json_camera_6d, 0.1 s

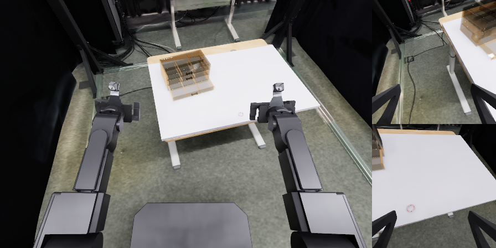R 311 -73 640, 12 -44 89, 99 -4 -15, 99. L -243 -78 636, -8 -46 88, 99 8 13, 99. Base. Camera 689, 0 -50 -86
{"right": {"position": [0.311, -0.073, 0.640], "rotation": [-0.102, -0.897, -0.429, 0.987, -0.039, -0.153], "gripper": 0.099}, "left": {"position": [-0.243, -0.078, 0.636], "rotation": [0.128, -0.883, -0.451, 0.988, 0.076, 0.131], "gripper": 0.099}, "base": [0.000, 0.000, 0.000]}

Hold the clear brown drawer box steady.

{"right": {"position": [0.311, -0.073, 0.640], "rotation": [-0.102, -0.897, -0.429, 0.987, -0.039, -0.153], "gripper": 0.099}, "left": {"position": [-0.243, -0.078, 0.636], "rotation": [0.127, -0.884, -0.451, 0.988, 0.076, 0.131], "gripper": 0.099}, "base": [0.010, -0.001, 0.005]}
